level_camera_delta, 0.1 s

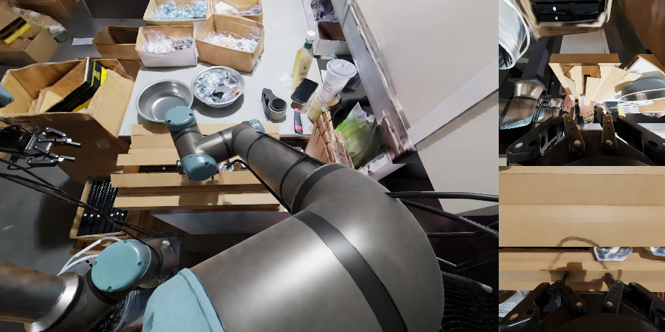R -165 706 289, 1 99 -12, 100 0 4, 79. L -577 594 329, 89 45 2, -2 0 100, 50. Camera 754, 2 90 43, 100 -3 0

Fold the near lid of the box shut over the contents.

R500500521490500500501 L500500500500500500499
